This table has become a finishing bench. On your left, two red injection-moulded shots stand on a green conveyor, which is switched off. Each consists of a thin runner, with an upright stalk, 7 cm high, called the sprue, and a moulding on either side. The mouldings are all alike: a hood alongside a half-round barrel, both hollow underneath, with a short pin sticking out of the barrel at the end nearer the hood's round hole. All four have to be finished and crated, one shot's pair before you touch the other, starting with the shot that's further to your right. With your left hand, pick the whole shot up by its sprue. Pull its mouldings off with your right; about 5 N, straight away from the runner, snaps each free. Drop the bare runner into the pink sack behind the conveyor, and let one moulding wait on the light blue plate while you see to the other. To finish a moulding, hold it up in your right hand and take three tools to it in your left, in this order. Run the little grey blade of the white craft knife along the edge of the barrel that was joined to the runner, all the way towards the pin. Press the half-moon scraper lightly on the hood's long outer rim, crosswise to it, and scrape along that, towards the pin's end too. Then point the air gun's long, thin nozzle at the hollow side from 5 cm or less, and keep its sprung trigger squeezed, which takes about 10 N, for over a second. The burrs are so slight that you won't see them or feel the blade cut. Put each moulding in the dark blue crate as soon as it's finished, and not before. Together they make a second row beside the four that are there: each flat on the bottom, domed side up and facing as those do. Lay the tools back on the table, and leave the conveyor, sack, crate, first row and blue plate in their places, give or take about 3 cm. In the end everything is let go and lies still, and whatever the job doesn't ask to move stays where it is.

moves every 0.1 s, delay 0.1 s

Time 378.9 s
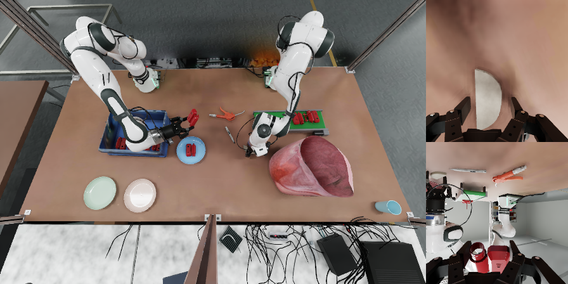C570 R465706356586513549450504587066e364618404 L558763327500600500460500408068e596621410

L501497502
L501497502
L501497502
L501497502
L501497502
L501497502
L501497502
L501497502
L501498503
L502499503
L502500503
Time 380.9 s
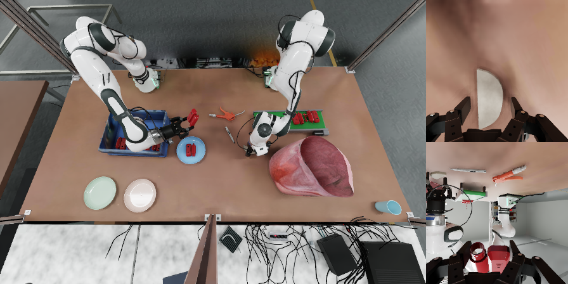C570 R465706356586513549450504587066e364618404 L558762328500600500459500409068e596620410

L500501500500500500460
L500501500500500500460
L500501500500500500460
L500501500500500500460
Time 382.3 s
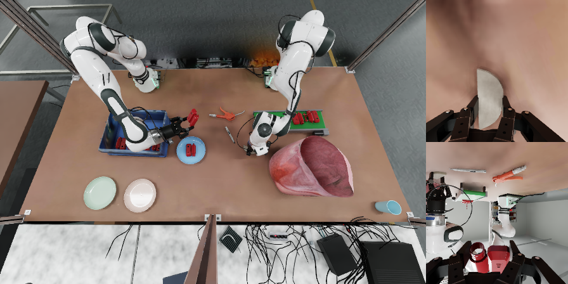C570 R465706356586513549450504587066e364618404 L558762328500600500459500409040e596619411

L482459512494514498490
L473449521491523496490
L461446532486536494490
L452447539482546493490
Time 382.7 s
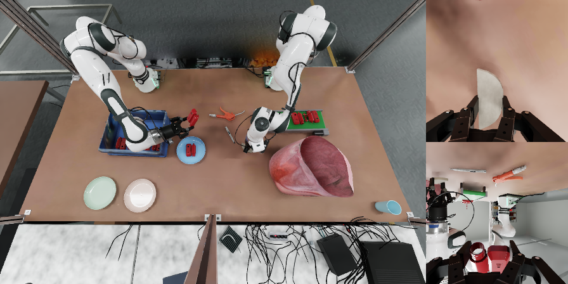C570 R465706356586513549450504587066e364618404 L550751331501600493442495419040e596613418

L446453543479553493490
L443459545478556493490
L442464545478557493490
L441466543478558493490
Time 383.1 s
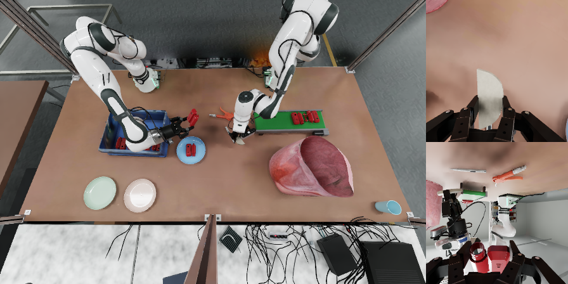C570 R465706356586513549450504587066e364618404 L531738344499596472407488465040e595605430

L439468542478558493490
L437468541478558493490
L435469541478559493490
L434469540478559493490
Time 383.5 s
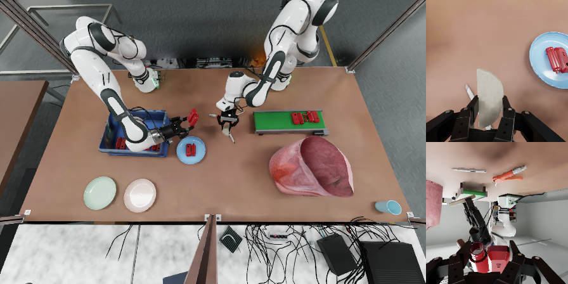C570 R465706356586513549450505587066e364618404 L511729357483588456404495527040e594601438

L432470539479558494490
L431470538479556494490
L428469534481549495490
L425468530483542495490
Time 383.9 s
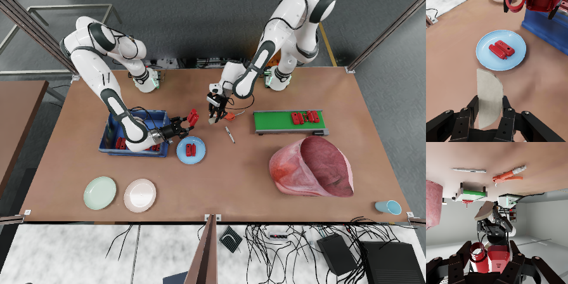C570 R465706356586513549450505587066e364618404 L493722368465582454430510571040e593601441

L427470523488531497490
L430474516492521499490
L445484506496511500490
L459492497498505500490
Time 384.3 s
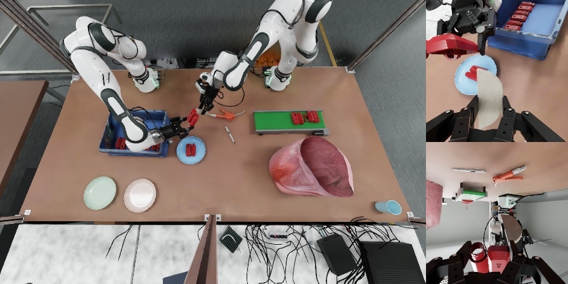C570 R465706356586513549450505587066e364618404 L475711377453577457456522587040e592601443

L473500494
L482504493
L487506495
L488505496
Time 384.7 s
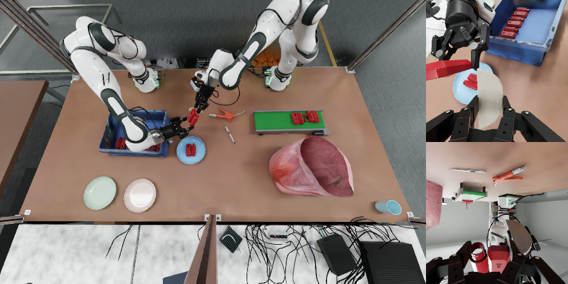C570 R465706356586513549450505586066e364618404 L469709376453577457458523588040e589602442

L488504498
L489504498
L492504498
L496503499
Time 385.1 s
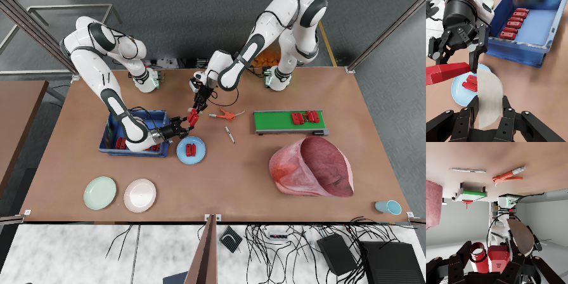C570 R465706356586513549450505586066e364618404 L467710376452577458459523588040e588603441

hold
hold
L502498500
L502498501
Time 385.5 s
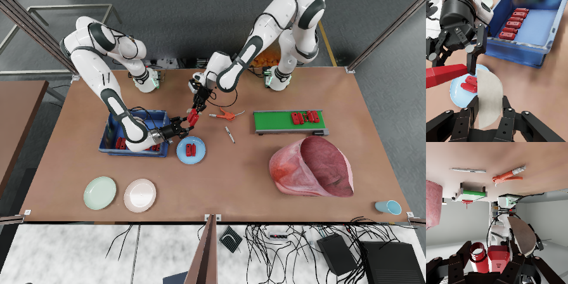C570 R465706356586513549450505586066e364618404 L466710375452577458459522588040e587604440

L502498501
L502498501
L502498501
L502498501
L502498501
L502498501
L502498501
L502498501
L502498500
L502498500
L502498500
L502499501
L502500501
L502501501
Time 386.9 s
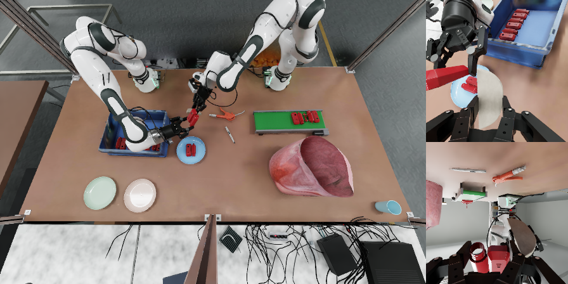C570 R465706356586513549450505586066e364618404 L466710375452577458459523588040e587604440

L502501501
L502501501
L502501501
hold
hold
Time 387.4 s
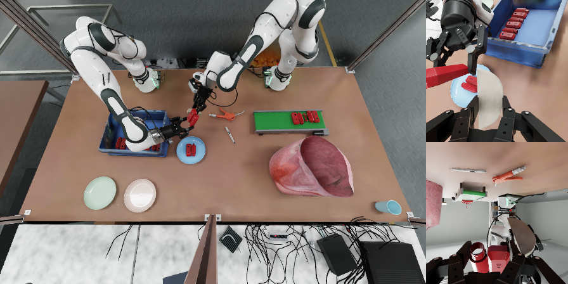C570 R465706356586513549450505586066e364618404 L466710375452577458459523588040e588604440

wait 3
L500500498
L500500497
L500500493
L499500489
L499499486500500499490
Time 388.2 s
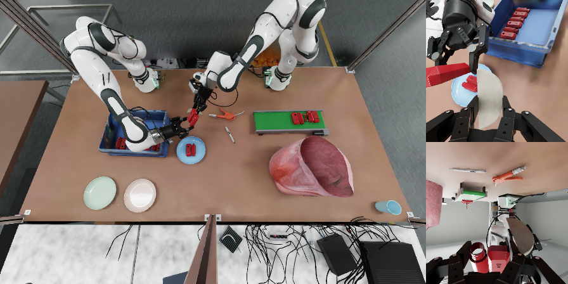C570 R465706356586513549450505586066e364618404 L467710374453577457458523588040e588604440

L497499485
L496499486
L495499487501499501490
L494500490
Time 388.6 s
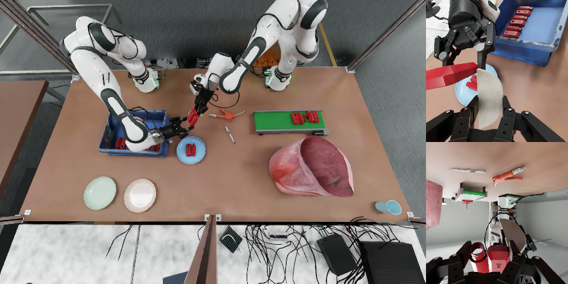C570 R465706356586513549450505586066e364618404 L469710371453577457459524588040e589604439

L493501491
L493500491
L494499491
L495498492
L497496493
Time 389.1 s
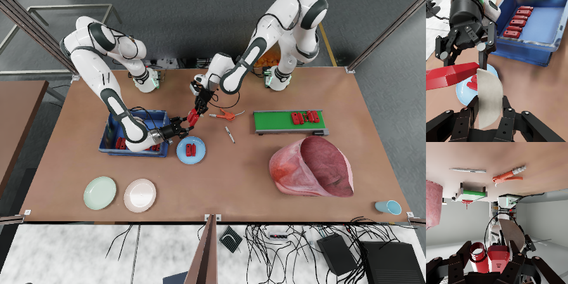C570 R465706356586513549450505586066e364618405 L469709371453577457459524588040e589604439

L499493494
L501490495
L503487496
L505486497
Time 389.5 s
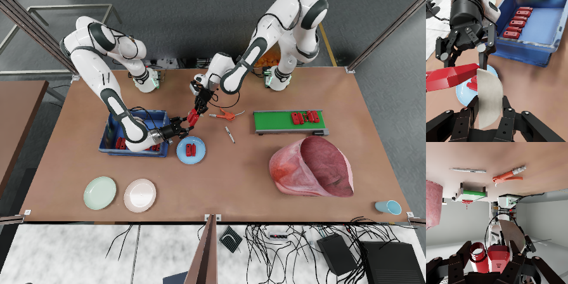C570 R465706356586513549450505587066e364618405 L468708371452577458459524588040e590603439

L508486498
L510486499
L510487499
L511487499
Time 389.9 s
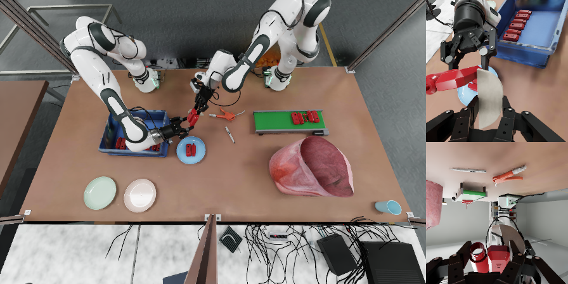C570 R465706356586513549450504587066e364618405 L469705371452577458460523588040e591602440

L511488499
L511488499
L511488499
L511488499
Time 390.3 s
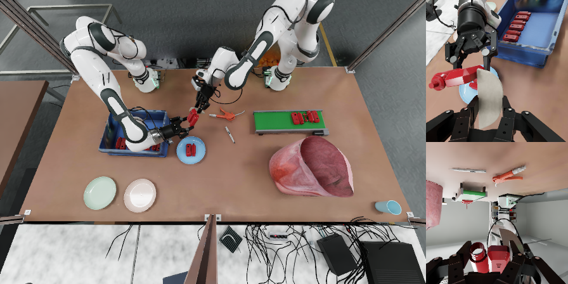C570 R465706356586513549450504587066e364618405 L472702373452577458460523588040e594600442

L511488499
L511487499
L510487499
L510487499
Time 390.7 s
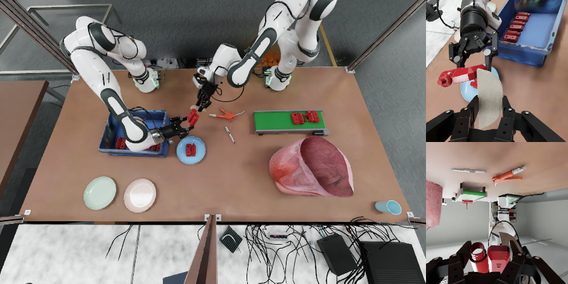C570 R465706356586513549450504587066e364618405 L474699374452577458460523588040e597598444

L510488501
L510489503
L516497506501496500490
L521504509502496500490
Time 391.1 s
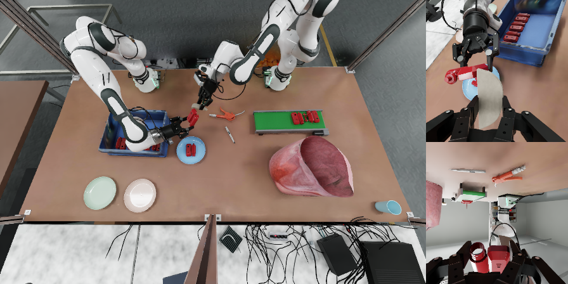C570 R465706356586513549450504586066e364618405 L476696375452577457459524588040e599597446

L533517506505487501490
L542526501507480503490
L550532489512466505490
L554533480516456507490
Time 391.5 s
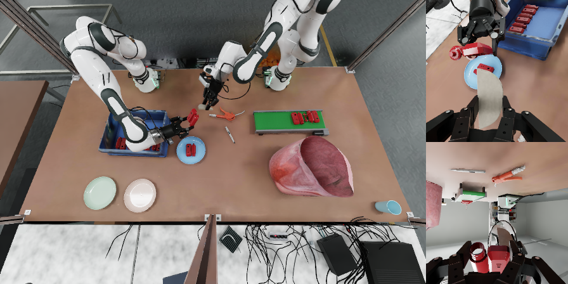C570 R465706356586513549450504586066e364618405 L488704376459580455445518581040e602595449

L555532473518449508490
L554530469519445509490
L552530467520442510490
L551531465521441510490
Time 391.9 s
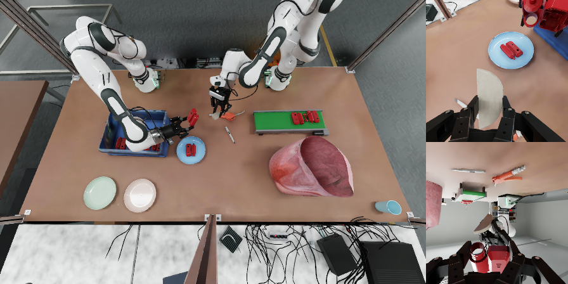C570 R465706356586513549450504586066e364618405 L504713369477585453413503549040e603595448

L548534463521440510490
L545538461522440510490
L540541458521440510490
L536542455521440510490
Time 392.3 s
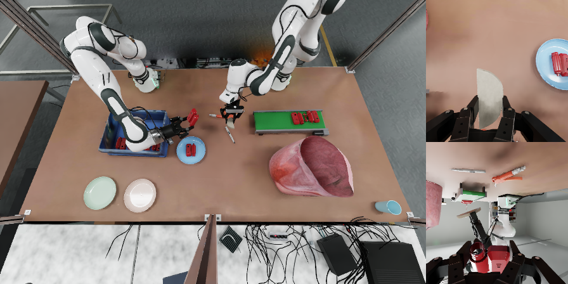C570 R465706356586513549450504586066e364618405 L526722358497594466402490480040e603597443

L534544453521441510490
L533545452521441509490
L533546451518447508490
L532546450516453507490
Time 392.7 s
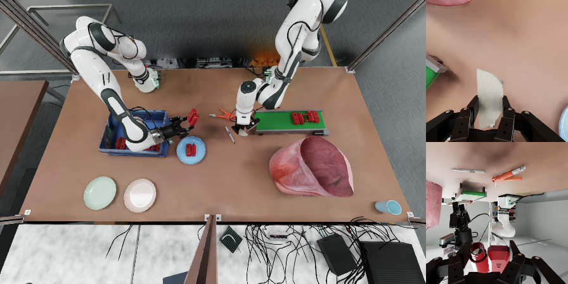C570 R465706356586513549450504586066e364618405 L542732347503599488431493428040e601601433

L530549451512465505490
L529551452509475504490
L523553458505484502490
L518554463503490502490
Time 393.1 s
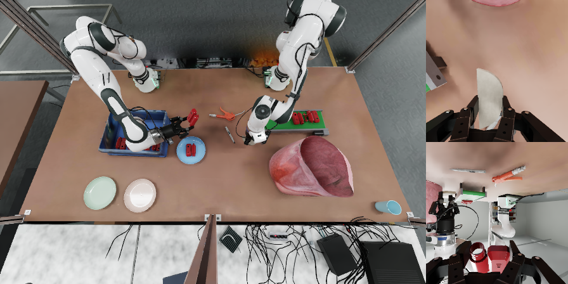C570 R465706356586513549450504586066e364618405 L556745335502600498455500411040e601608422

L507549471501495502490
L499545476500497502490
L493535481
L491528484
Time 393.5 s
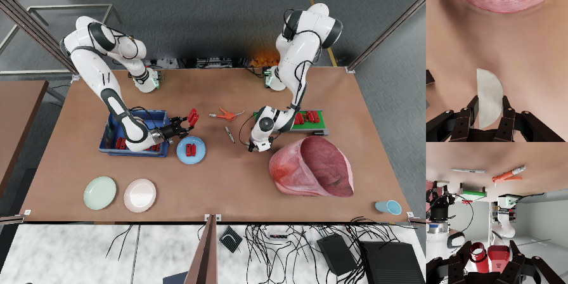C570 R465706356586513549450505586066e364618405 L561756332503600501459502409040e600614414

L491520485499499503490
L491516486499499503490
L492513486499499503490
L492512487
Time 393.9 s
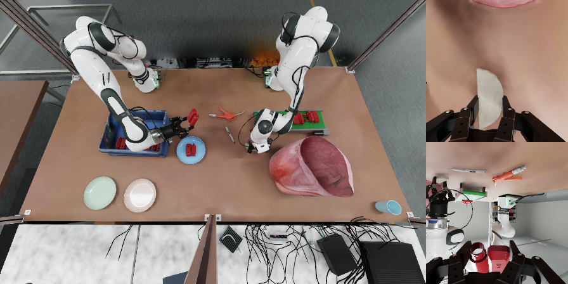C570 R465706356586513549450505586066e364618405 L560759331502600501459502409040e599617412

L492512487
L493512487
L493512487
L493512487
L494511489
L496509492
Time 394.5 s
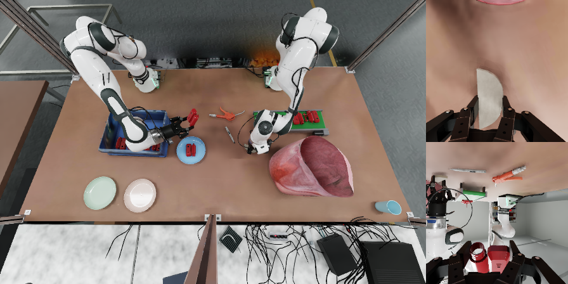C570 R465706356586513549450505586066e364618405 L559760329500600500460500409040e598618411

L498505495
L499500498
L500497500
L500497502
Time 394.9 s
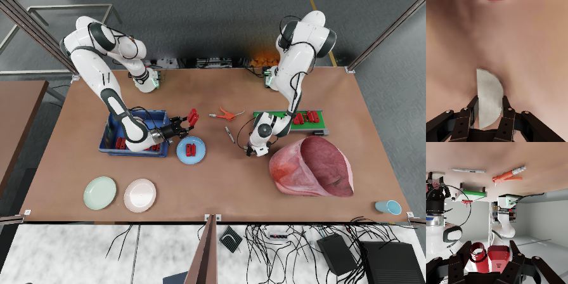C570 R465706356586513549450505586066e364618405 L558762327500600500460500408040e597620409

L501497503
L501497503
L501497503
L501497503
L501497503
L501497503
L501497503
L501497503
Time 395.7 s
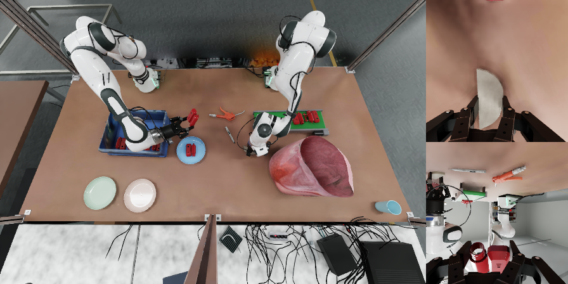C570 R465706356586513549450505586066e364618405 L558762327500600500460500408040e597620409

L501497503
L502498503
L502499503
L502499503
L501500502
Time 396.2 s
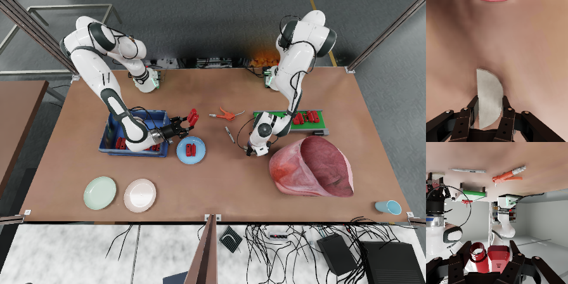C570 R465706356586513549450505586066e364618405 L558762327500600500460500408040e597620410

hold
hold
hold
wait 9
L500500500500500500529
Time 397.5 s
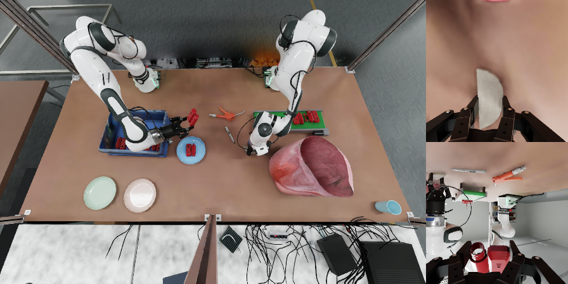C570 R465706356586513549450505586066e364618405 L559762328500600500460500408040e597619410

L500500500500500500529
L500500500500500500529
L500500500500500500522
L500500500500500500510
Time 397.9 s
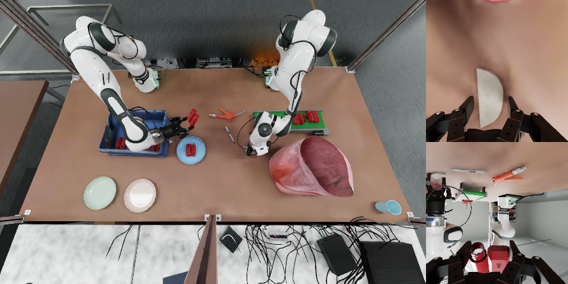C570 R465706356586513549450505586066e364618405 L559762328500600500460500408064e597619410

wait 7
L500497500
L500493500
L497482505
L494471510
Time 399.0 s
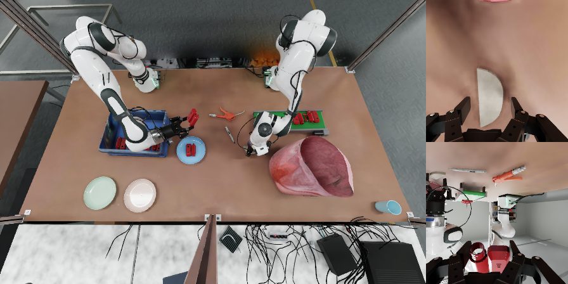C570 R465706356586513549450504586066e364618404 L559761328500600500460500408069e598619411

L485461526500499500500
L477456542500497500500
L468461562499494500500
L462468575499492500500
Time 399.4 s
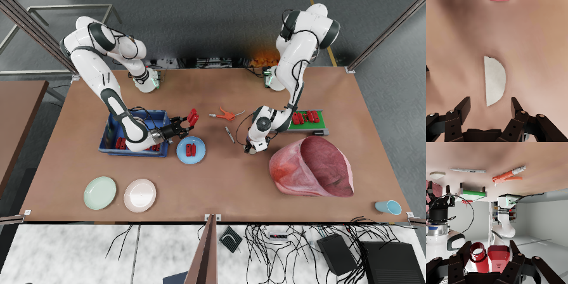C570 R465706356586513549450504586066e364618404 L552749335500600500460500408069e598612419

L460478583499490499521
L460485583499489499521
L461492580498489500521
L461496576497490500508
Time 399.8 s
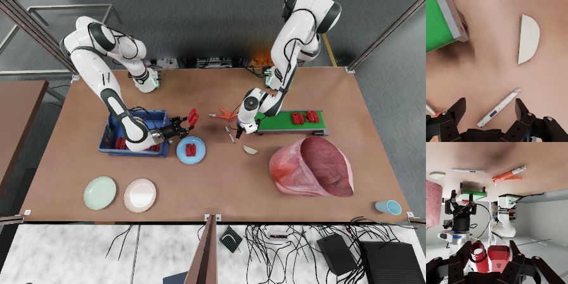C570 R465706356586513549450504586066e364618404 L539744358501600502468502405086e597604430

L461500574497490500500
L461502573497490500500
L462505568496490501500
L463508563496491501500
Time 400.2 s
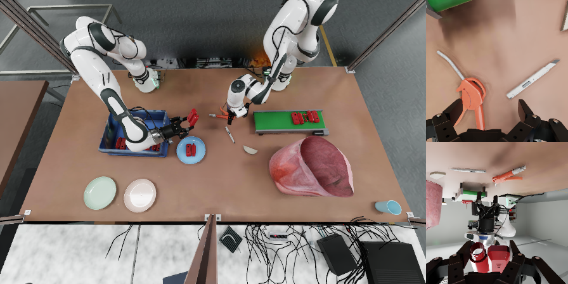C570 R465706356586513549450504586066e364618404 L524744387501600503478503402090e594601439

L472510548496493501500
L478510535496495501500
L488507515496497501500
L493506503496498501500
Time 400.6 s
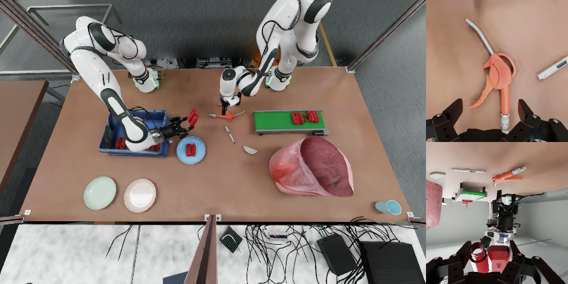C570 R465706356586513549450504586066e364618404 L517747401501600503483503402090e592601443

L496504495497498501500
L496504494497499501500
L496504494497499501500
L496504494497499501500
L496504494497499501500
L496504494497499501500
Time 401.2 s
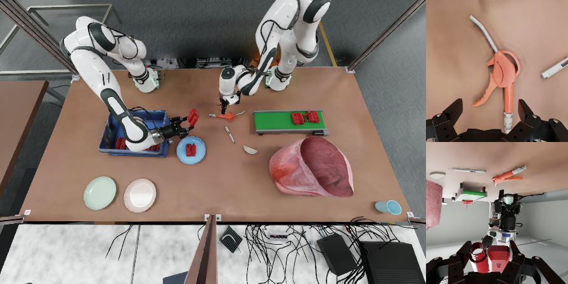C570 R465706356586513549450504586066e364618404 L516747402501600502484502401090e592601444

L497504495
L498504496
L499504498
L499503499
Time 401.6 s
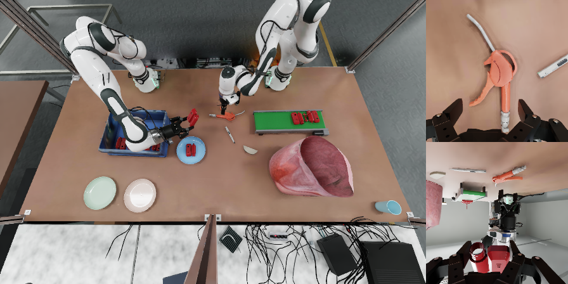C570 R465706356586513549450504586066e364618404 L516747401500600500484500401090e591601443

L499502500
hold
hold
hold
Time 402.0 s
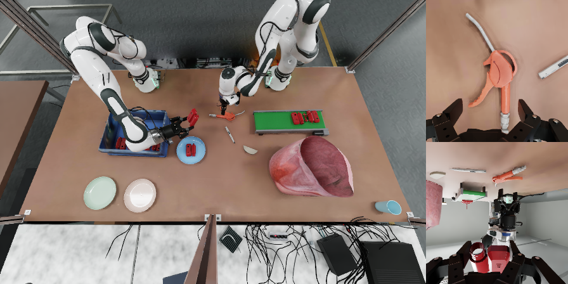C570 R465706356586513549450504586066e364618404 L516748401500600500484500401090e591601443

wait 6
L499503499
L499506499
L499516499
L499525499
L499533499
L499538498
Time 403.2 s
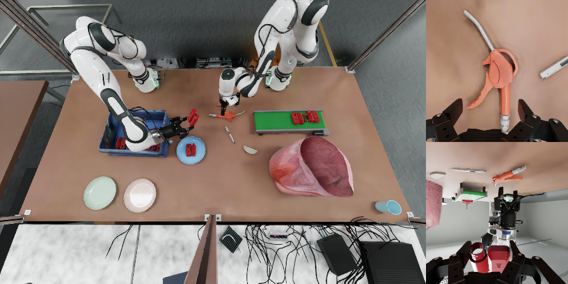C570 R465706356586513549450504586066e364618404 L516752401500600500484500401090e589603441

L499534497
L499528496
L499519496
L499511496
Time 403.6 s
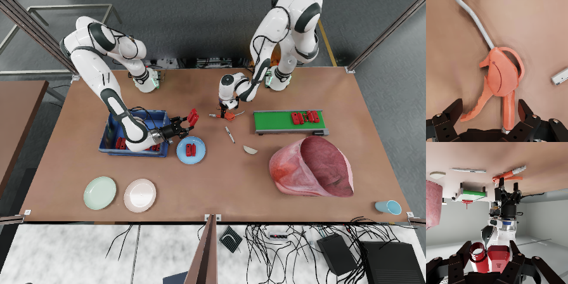C570 R465706356586513549450504586066e364618404 L515761401500600501484501401090e584607438

L500506496
L500503497
L501502497
L501502497
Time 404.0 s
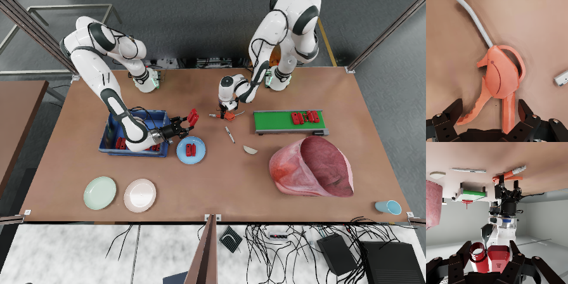C570 R465706356586513549450504586066e364618404 L515762401500600500484501401090e583608437

L501502497
L501502497
L501502498
hold
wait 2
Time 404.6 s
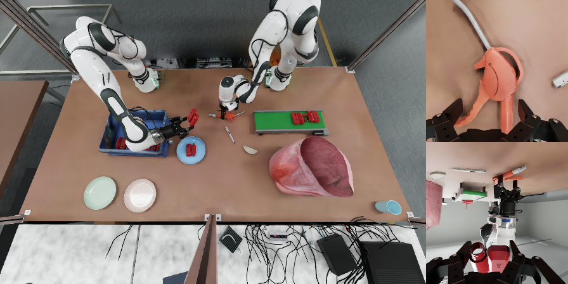C570 R465706356586513549450504586066e364618404 L516763400500600500485500401090e583608436

hold
hold
hold
hold
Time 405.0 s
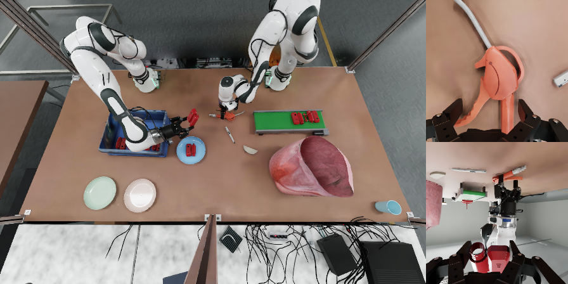C570 R465706356586513549450504586066e364618404 L515763401500600500484500401090e582608437

L500500500500499500460
L500500500500499500460
L500500500500499500460
L500500501500500500460
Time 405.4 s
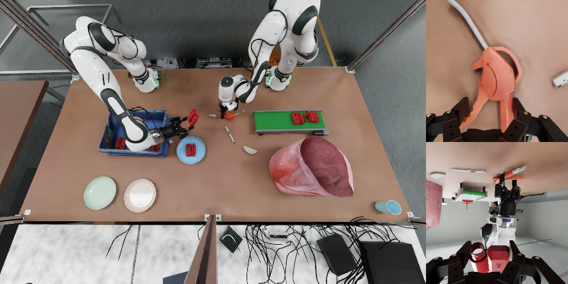C570 R465706356586513549450504586066e364618404 L515763400500600499485500401067e582608437

L502501504500500499460
L503502506501500499460
L504503507501500499460
L505503506501500499460
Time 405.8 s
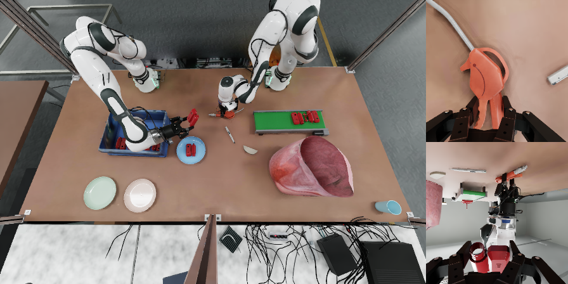C570 R465706356586513549450504586066e364618404 L514762399499600499485499401042e582608437

L505503506501500499460
L505503506
L505503506
L505503506
L505503506
L505500506
L505498506
L505491506
L505484506
L505476505501504498490
L505467504502507498490
L505460499502519497490
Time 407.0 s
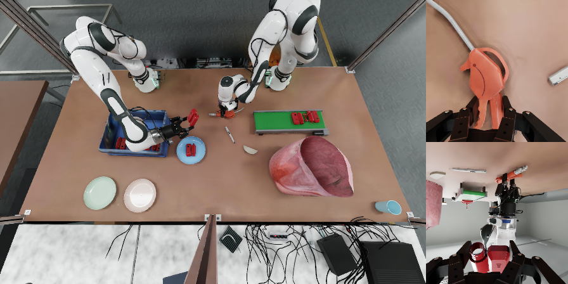C570 R465706356586513549450504586066e364618404 L515762400500600499484499401042e583608437

L505456494502529496490
L506455489503541494490
L507457486503548493490
L506460483502553492490
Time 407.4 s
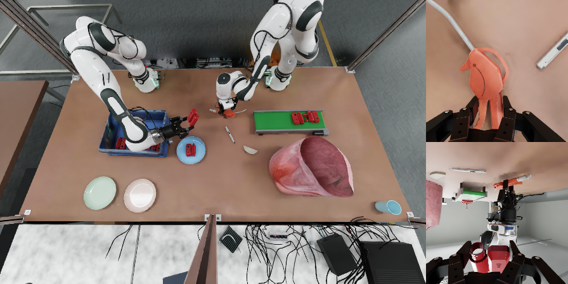C570 R465706356586513549450504587066e364618404 L515753399507600501451504413042e586605439

L506463482501556491490
L506465481500557491490
L505466480499558490490
L506467478498557491490
